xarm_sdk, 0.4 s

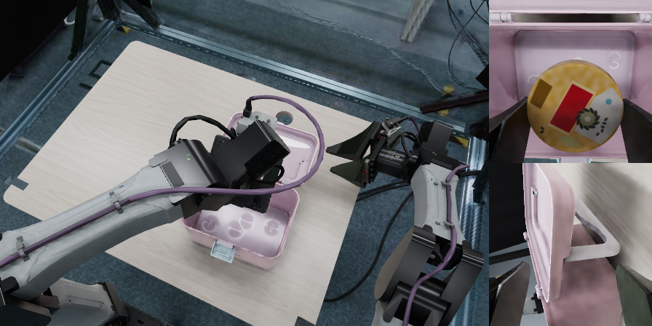R 499 -71 102, 15 93 -33, -3 -33 -95, 71. L 311 74 195, 58 3 -82, 5 -100 0, 69. Camera 68 -39 801, 42 19 -88, 41 -91 0
right.set_servo_cartesian([499.0, -71.4, 101.7, -109.0, -1.2, -8.6])
right.set_gripper_position(697)
left.set_servo_cartesian([310.9, 74.2, 195.2, 180.0, -35.2, 2.9])
left.set_gripper_position(674)

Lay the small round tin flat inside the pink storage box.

right.set_servo_cartesian([496.8, -70.9, 108.6, -108.5, -2.3, -8.2])
right.set_gripper_position(698)
left.set_servo_cartesian([311.2, 76.1, 167.0, 180.2, -35.2, 2.7])
left.set_gripper_position(276)
